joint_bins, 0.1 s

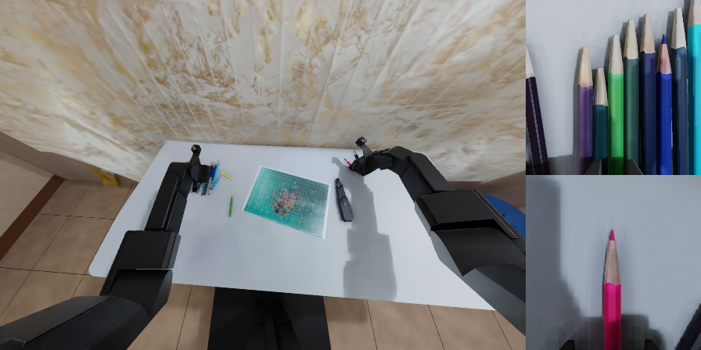R joints -24 32 13 -54 -25 37 48, 598 -375 13, 38 20 -90, 49 -87 1, 32. L joints 8 -14 -2 82 14 -3 -64, 551 281 20, 44 -2 -90, -6 -100 0, 12. Torso joints 41. Base. Camera 218 27 594, 50 0 -87, 0 -100 0

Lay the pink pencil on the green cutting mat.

128 128 128 129 128 127 127 0 128 128 128 128 128 128 128 107 128 128 128 128
